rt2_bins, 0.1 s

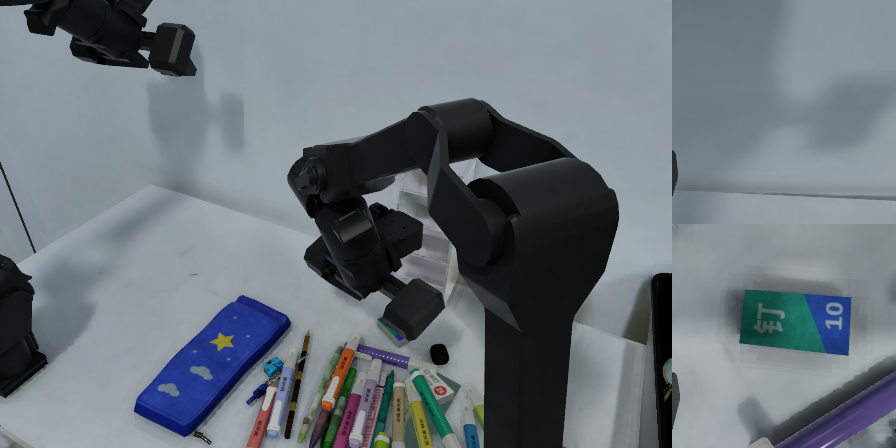R 259 -86 59, 33 -16 -93, -38 -92 2, 86. L 358 311 290, 78 -1 -63, 0 -100 2, 86. Camera -221 -263 536, 74 38 -56, 45 -89 0

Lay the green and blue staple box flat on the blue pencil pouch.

0 129 128 125 128 127 128 65 128 128 128 128 128 128 0
